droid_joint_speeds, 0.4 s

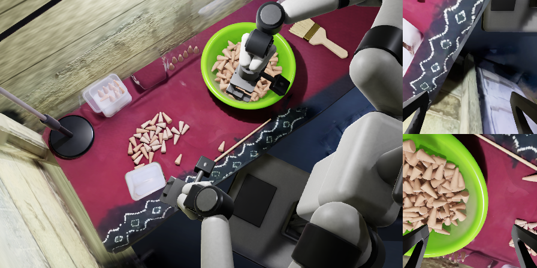R joints -30 78 -40 -135 -36 -45 -75, 304 -180 188, -1 -1 -100, 1 100 -1, 89. L joints -53 74 -76 -142 -7 58 -56, 296 183 179, -1 0 -100, -100 0 1, 89. Camera 241 249 1168, 11 -24 -96, -90 -44 1

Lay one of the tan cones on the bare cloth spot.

[0.05, 0.46, 0.02, -0.16, -0.17, -0.06, 0.44, 0.01, 0.18, -0.28, 0.08, 0.00, 0.11, 0.28, 0.19, 0.64]
